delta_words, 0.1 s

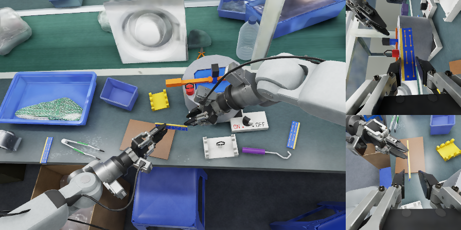R -36 668 316, -70 72 3, 21 16 97, 27. L -118 714 311, 72 13 68, 0 98 -18, 25. Camera 850, -11 89 45, 99 12 0

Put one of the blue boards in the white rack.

R tipaway 0 open 1 L right 5 up 3 away 1 tipaway 1 cw 1 close 25
